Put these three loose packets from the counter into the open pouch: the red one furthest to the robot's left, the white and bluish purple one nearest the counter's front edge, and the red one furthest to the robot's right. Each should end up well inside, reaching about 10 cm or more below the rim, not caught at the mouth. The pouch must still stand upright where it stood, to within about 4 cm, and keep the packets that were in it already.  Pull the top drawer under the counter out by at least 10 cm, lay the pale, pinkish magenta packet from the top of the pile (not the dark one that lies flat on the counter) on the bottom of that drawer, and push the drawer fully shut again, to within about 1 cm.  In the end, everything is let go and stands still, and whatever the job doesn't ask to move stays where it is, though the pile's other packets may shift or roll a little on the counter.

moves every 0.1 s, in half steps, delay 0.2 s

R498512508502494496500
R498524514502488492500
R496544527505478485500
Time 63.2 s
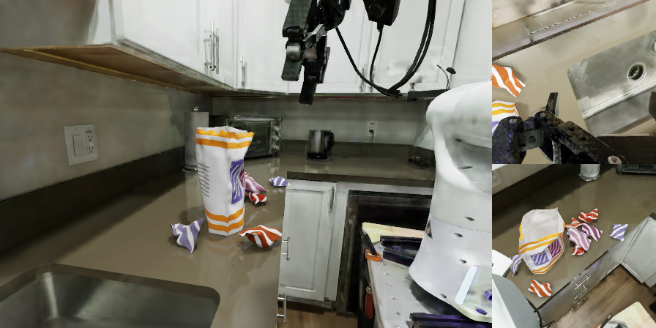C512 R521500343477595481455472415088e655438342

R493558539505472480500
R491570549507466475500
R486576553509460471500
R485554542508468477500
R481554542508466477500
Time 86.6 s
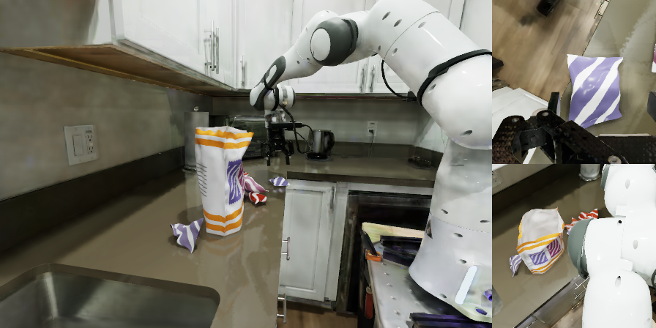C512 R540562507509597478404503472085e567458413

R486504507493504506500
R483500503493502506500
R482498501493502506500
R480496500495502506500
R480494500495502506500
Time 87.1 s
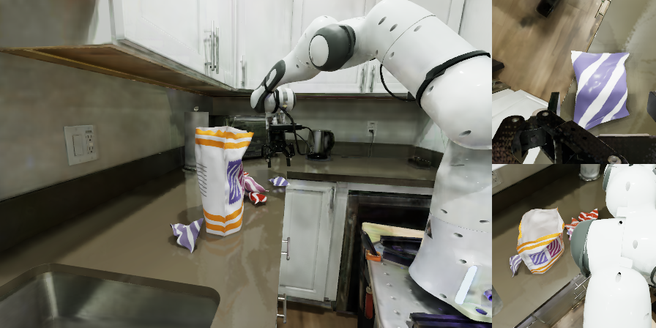C512 R541564508510597477404503474085e567460415

R480494500495502506500
R485496500496500505500
R490498502
R497502503
R499502502
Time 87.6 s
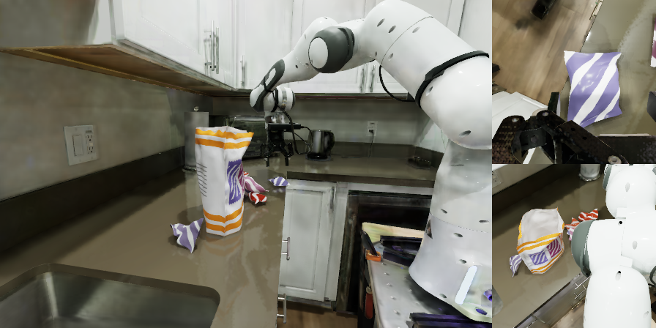C512 R539563508507597475403501475085e567461415

hold
hold
hold
hold
hold
hold
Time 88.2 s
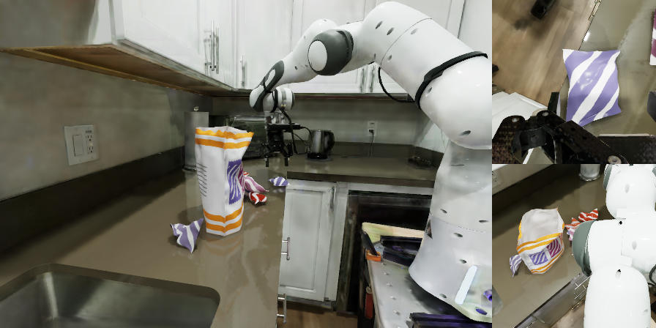C512 R539564509507597475403501475085e567463416

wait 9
R503524495
R504548491
R506570487
R507584490
R507582494
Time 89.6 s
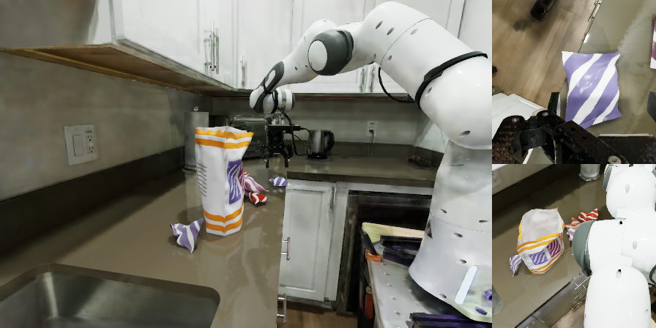C512 R539566507507596474403500474085e567463416

R505572498
R504558502
R501548503
R502538505
R502534505
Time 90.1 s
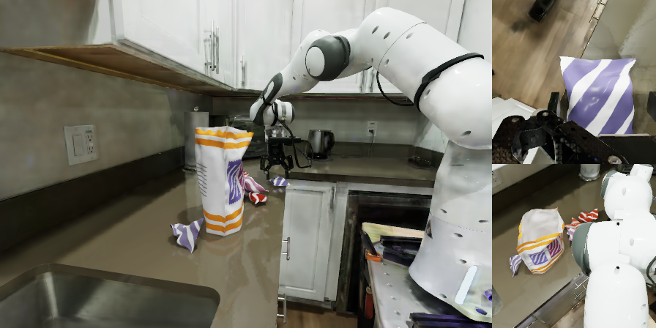C512 R540578505507596473403500474085e566466417

R502526505
R501520507
R501516507504502502460
R501514507504502502460
R501512507504500502460
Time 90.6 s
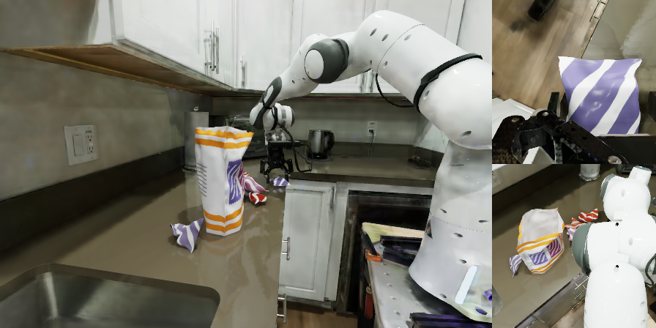C512 R540581505507596473403500474084e566467418

R501512507504500500460
R500512504503500499460
R501514503503500499460
R501514503503500499460
R501512503
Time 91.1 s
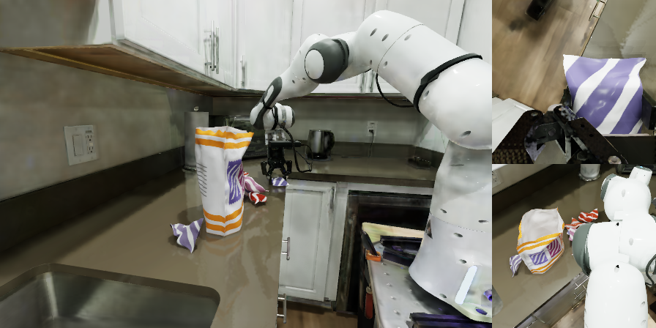C512 R540581505507596474403500475064e566467418

R501512503
R501512503
R501512503
R502500505
R502488505
R487466509
R474444512
R460420519
R450404517
R462422511
R478448505
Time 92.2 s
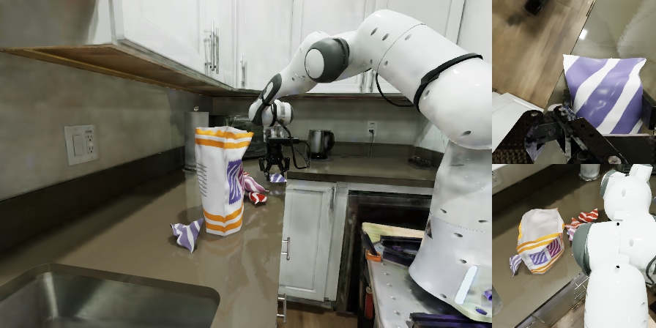C512 R536576508505597475404498474064e566467418

R494474499498504495490
R502486496499504493490
R503490495497504492490
R503490497499502493490
R504492502
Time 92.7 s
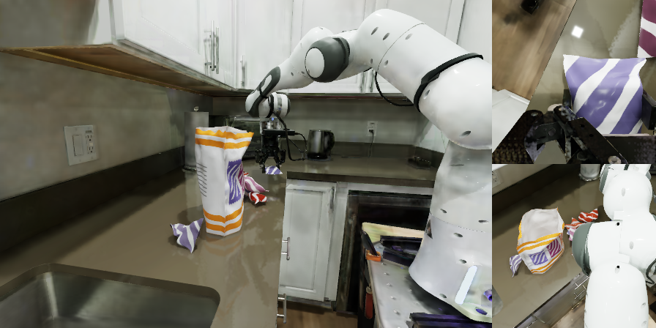C512 R532569509504597475403498474064e566467418

R503496503
hold
hold
R502504501
hold
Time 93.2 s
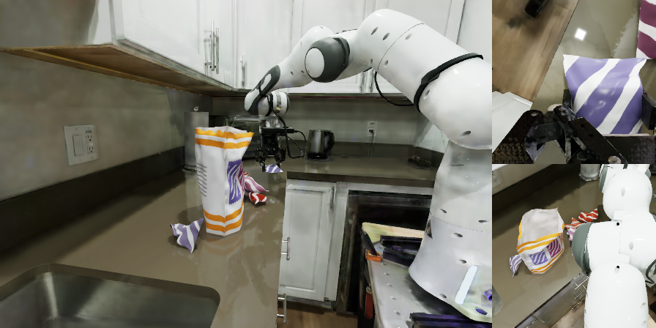C512 R532568509506597475403500475064e566467418

hold
hold
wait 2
R490478484503494503490
R477456468506488507490
R463422441508480512490
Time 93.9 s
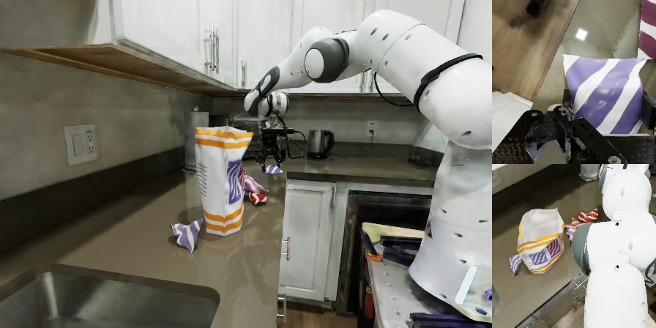C512 R532568509507597475403501475064e566466417

R454394417510474516490
R455378398509470519490
R459372384510466522490
R462376377509466524490
R466384374509464524490
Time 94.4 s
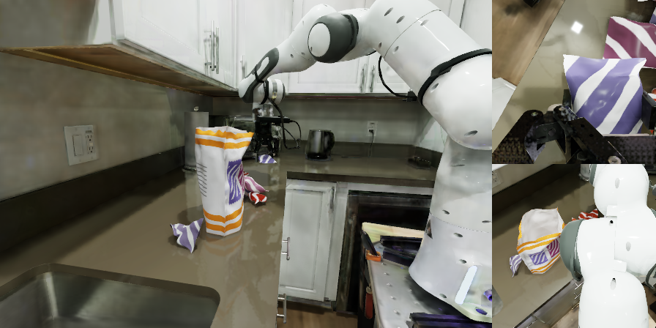C512 R523553502505598481407497464064e566455408

R465390370506464525490
R464394369508462526490
R461396370507462528490
R461396370507462528490
R460402367507460528490
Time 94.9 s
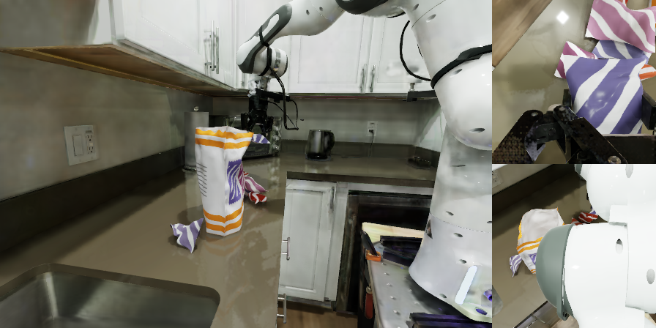C512 R513530484496599486417488445064e573437392

R458406366509460528490
R454414360509458528490
R452422357508458530490
R455440367506462529490
R461456379504466528490
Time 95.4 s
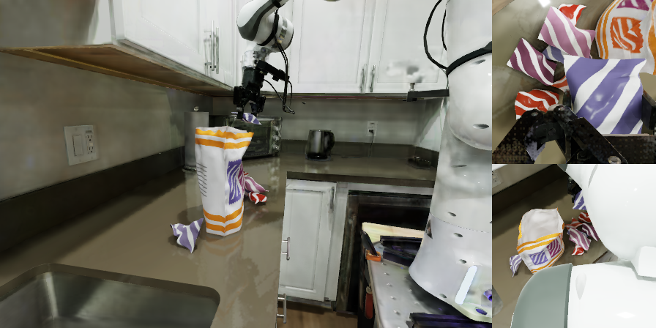C512 R502511464484598487434480427064e584427378

R465468389504470528490
R476482414503478523490
R474490413502478525490
R469494409501476527490
R463496399503474528490
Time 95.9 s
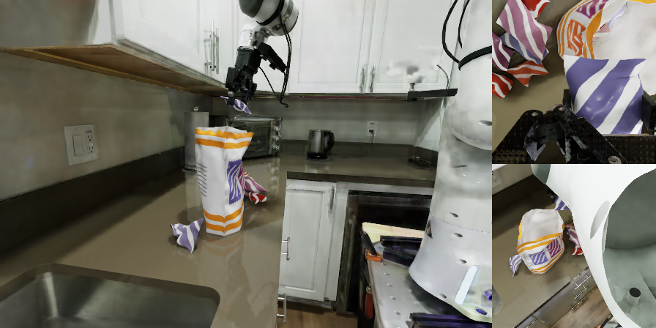C512 R494502446475596486451476416064e593423369

R471496414503478523490
R473504410502478525490
R472512408501476527490
R471518405501476527490
R478540413501478522490
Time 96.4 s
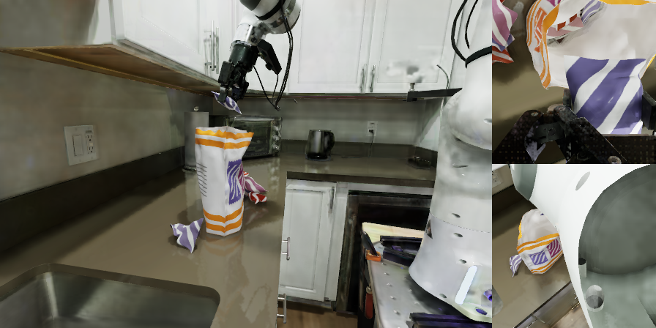C512 R487501433467593483466471411064e597422365

R486558421501482516490
R502578444502488510490
R511588461503494503490
R516592474503498499490
R514592480504500495490
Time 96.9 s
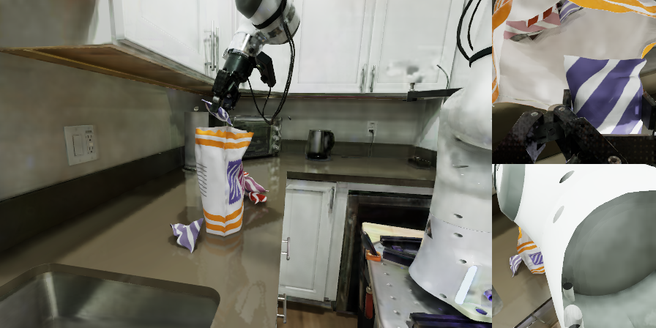C512 R483510421463590479478469407064e598422363

R510590483503500493490
R509590486504500491490
R507586490505500489490
R507584494509502486490
R507580494509502484490
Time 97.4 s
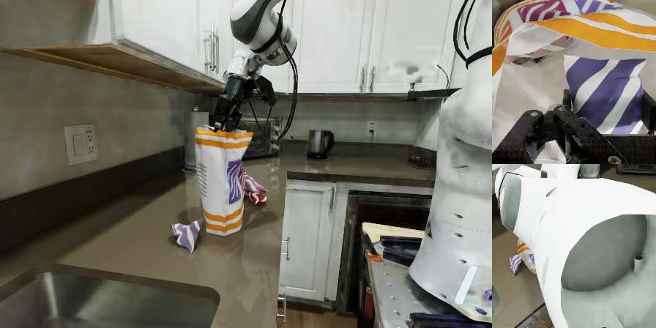C512 R485526419468592479476471408064e594422365

R507576494508504482490
R506572496508504482490
R503564497509504484490
R500544500507504490490
R496536498508504493490
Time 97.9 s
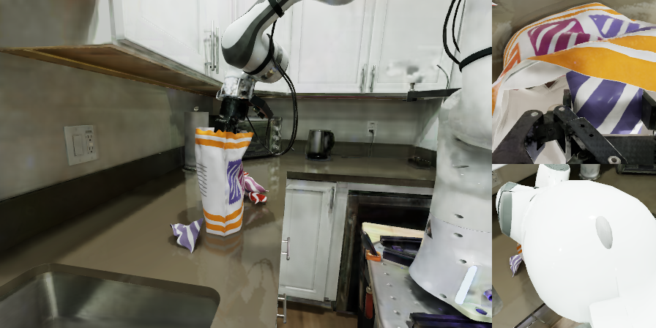C512 R486540419480596482472477407064e586424368

R496528500508502493490
R496526500507502494490
R495522497506502496490
R496522498506502496490
R496520498504500495490
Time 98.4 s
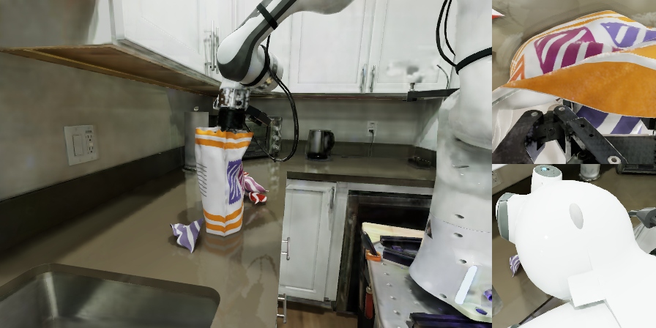C512 R487547420486598486469482407064e582426370

R496520498504500495490
R495520497504500495490
R495516496
R496510494
R496506494
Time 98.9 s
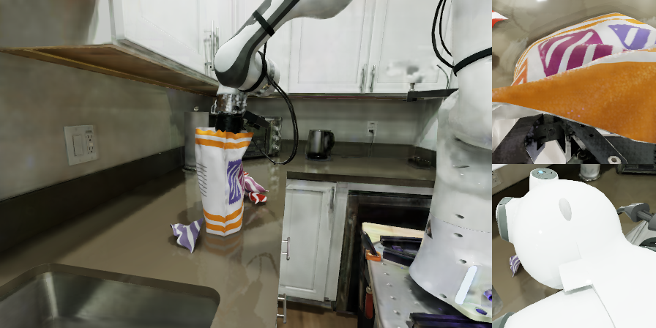C512 R487550421490599487468485407064e579427371

R496502494504500502516
R496500494504500502516
R496500494504500502516
R499500493502500501511
R501502494
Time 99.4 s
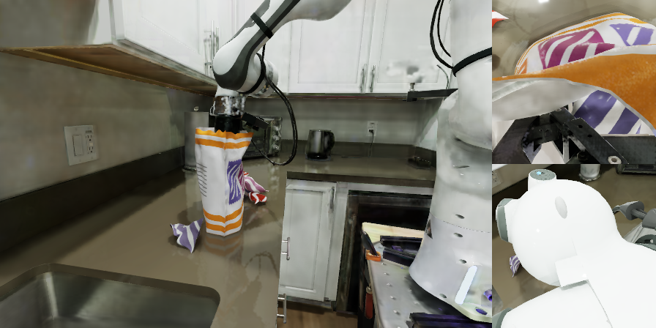C512 R486551421490599488467486407073e578427371

R503502497
R505502498
R507502499
R507502499
R505500498
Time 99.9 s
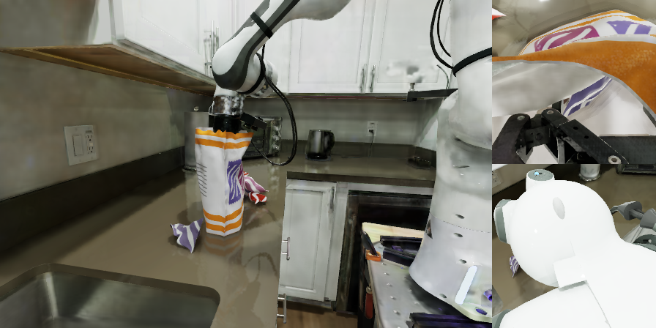C512 R486551420490599489467486406080e578427371

R504498500
hold
R503496499
R503496499
R503496499
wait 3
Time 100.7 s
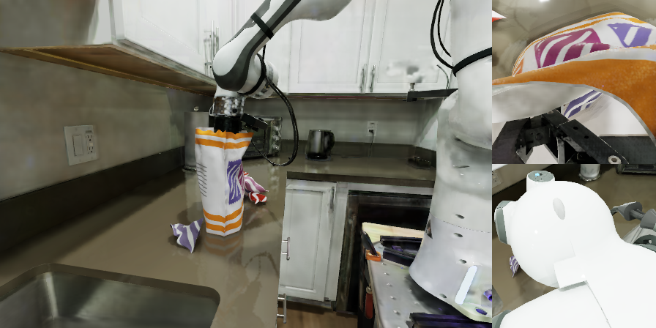C512 R486552420490599489467486406080e579427371

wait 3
R498484499497500505500
R496466498495500511500
R496448494492498516500
R496436489490496522500
R498428486489494524500
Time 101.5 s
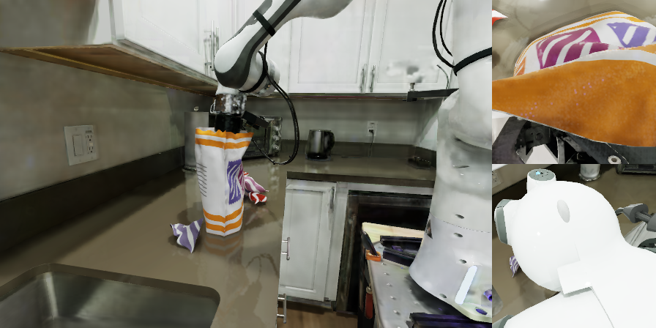C512 R486549421488599489467486407080e581426370

R499424482488492525500
R498416481488492525500
R498410481487490527500
R497400483488490525500
R496394485489492524500
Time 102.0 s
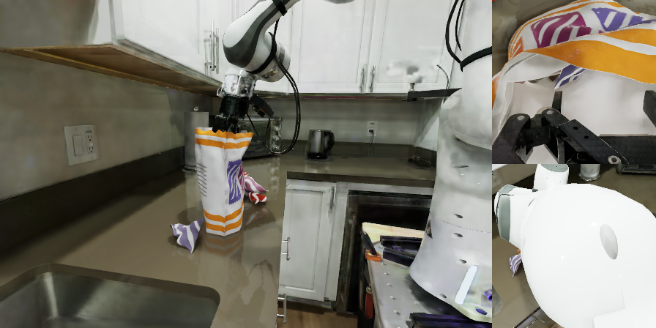C512 R485536420475596486471478407080e589423366

R493386490492492523500
R488378492492492523500
R490392513491506514500
R490408531493518506500
R493436548494530495500
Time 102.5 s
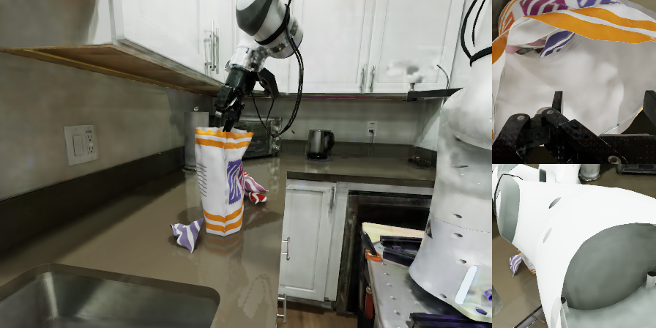C512 R485516419463591483476473407080e599421362

R497458558495538487500
R499474565496542480500
R499484570495546478500
R495496573491548476500
R494504574489548475500
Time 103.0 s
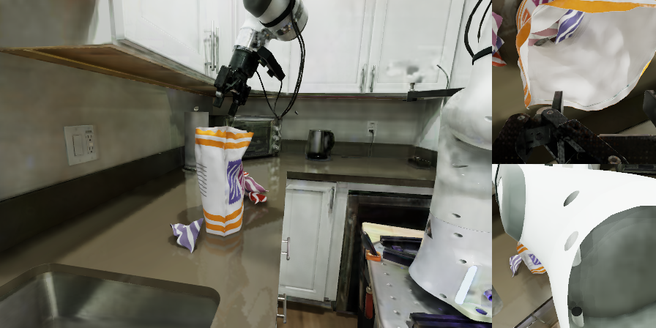C512 R487505428463592491455474414080e602421361

R492512575487548476500
R491514577487548476500
R491522577486548478500
R491528577484548477500
R493536578481548478500
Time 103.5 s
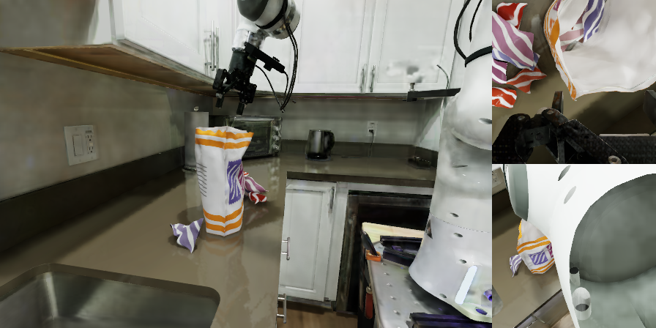C512 R489506441473596497428478435080e596422365

R492538580481548478500
R491544582481548480500
R491546582480548482500
R492550580477548483500
R491554577476548485500
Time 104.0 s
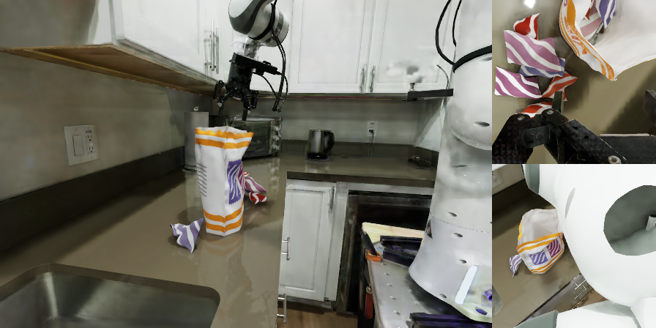C512 R492512453483598495409482464080e587425373

R487556576475548488495
R484558574473550492495
R482562573470550493500
R480564572469548495500
R478566571471548496500
